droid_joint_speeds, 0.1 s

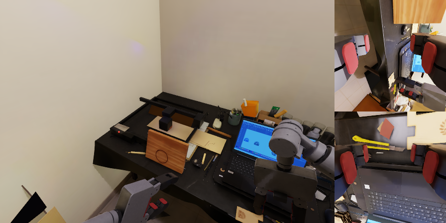R joints 149 -68 33 83 56 -117 80, 448 -461 44, -13 -19 -97, 52 82 -23, 106. L joints -71 -94 152 -123 29 62 -101, 529 1 101, 61 -55 -57, 43 -38 82, 106. Torso joints 582. Base. Camera 130 1 802, 83 0 -56, 0 -100 -1

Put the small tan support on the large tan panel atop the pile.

[0.05, -0.08, 0.00, -0.18, -0.04, 0.01, -0.19, 0.00, 0.00, 0.00, 0.00, 0.00, 0.00, 0.00, 0.00, 0.00, 0.000, 0.000, 0.000, 0.00]
